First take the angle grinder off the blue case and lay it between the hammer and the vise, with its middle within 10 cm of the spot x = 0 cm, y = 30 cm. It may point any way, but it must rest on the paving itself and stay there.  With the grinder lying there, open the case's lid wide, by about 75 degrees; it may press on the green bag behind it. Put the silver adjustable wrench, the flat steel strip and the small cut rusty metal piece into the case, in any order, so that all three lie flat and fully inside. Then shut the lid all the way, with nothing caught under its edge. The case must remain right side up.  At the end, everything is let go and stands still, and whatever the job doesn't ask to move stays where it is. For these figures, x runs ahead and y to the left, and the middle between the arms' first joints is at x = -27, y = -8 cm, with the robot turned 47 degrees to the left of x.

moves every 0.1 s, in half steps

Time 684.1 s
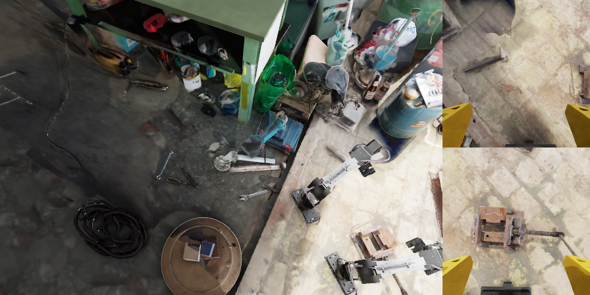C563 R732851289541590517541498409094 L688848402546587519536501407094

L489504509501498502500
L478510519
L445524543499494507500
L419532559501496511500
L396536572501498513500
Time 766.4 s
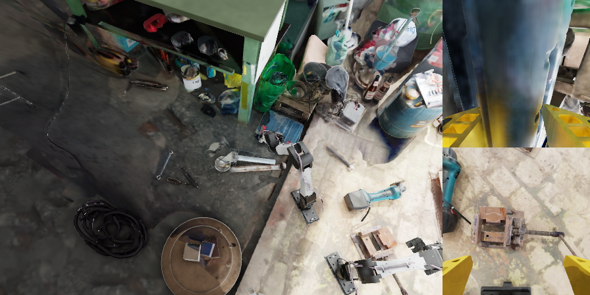C563 R732851289541590517541498409094 L596928483533563570527422557047

L500546471498506496500
L498538466498504496500
L493530461497504495500
L492526458497504495500
L488508455498504496500
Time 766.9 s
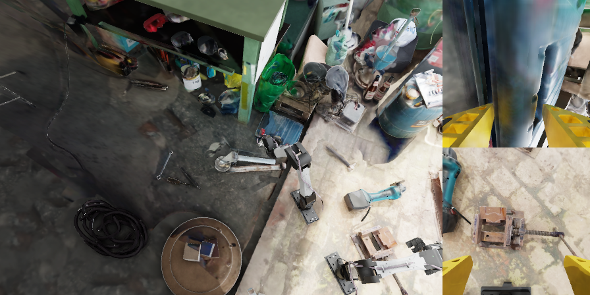C563 R732851289541590517541498409094 L594932478533563570526423558047

L488492450497506497500
L492456458481506507500
L489424467469506519500
L479396492464506536500
L469388510461508549500
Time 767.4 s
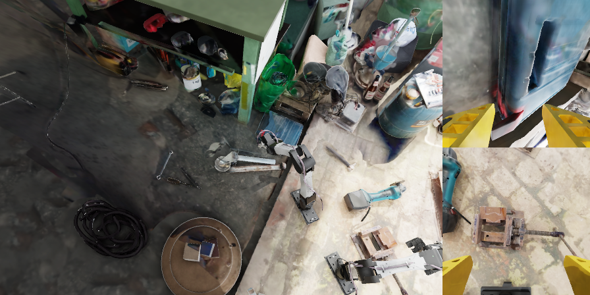C563 R732851289541590517541498409094 L594922468535579551527440575047

L472430511474506540500
L471472509490502531500
L478504495493500519500
L487508491493500510500
L490504493494500507500
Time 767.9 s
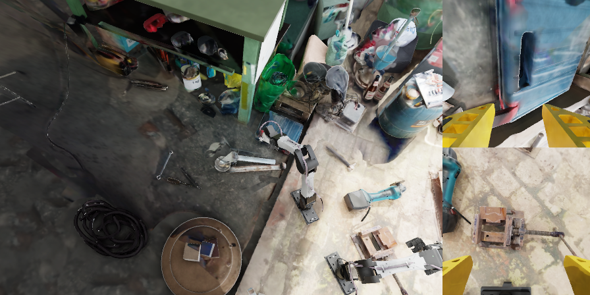C563 R732851289541590517541498409094 L592916470525586544536449578047

L493504494496500506500
L493500499
L496500500
hold
hold
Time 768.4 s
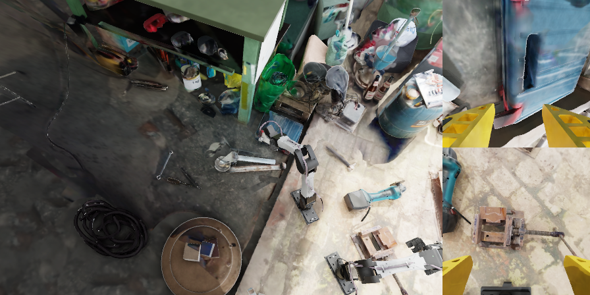C563 R732851289541590517541498409094 L591916469522588543538452579047

hold
hold
hold
hold
hold
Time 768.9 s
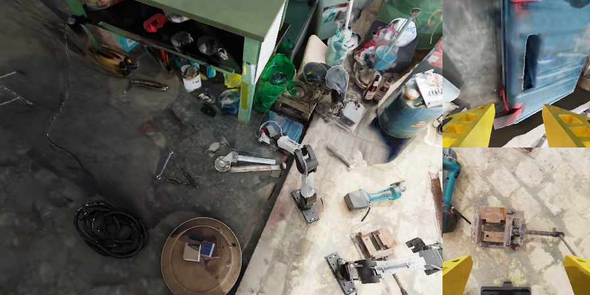C563 R732851289541590517541498409094 L591916469522588543538452579047

hold
hold
hold
hold
hold
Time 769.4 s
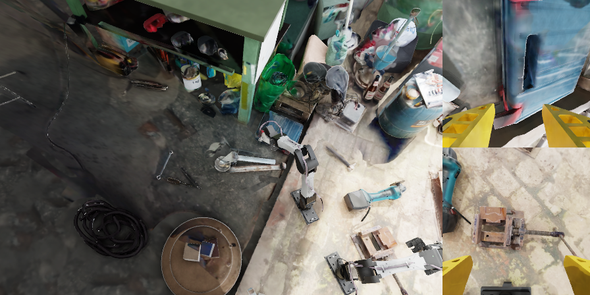C563 R732851289541590517541498409094 L591916469522588543538452579047

hold
hold
hold
hold
hold
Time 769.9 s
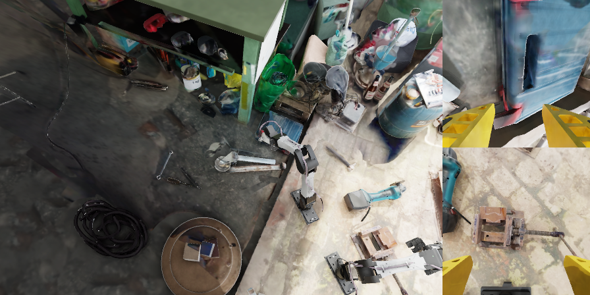C563 R732851289541590517541498409094 L591916469522588543538452579047

done
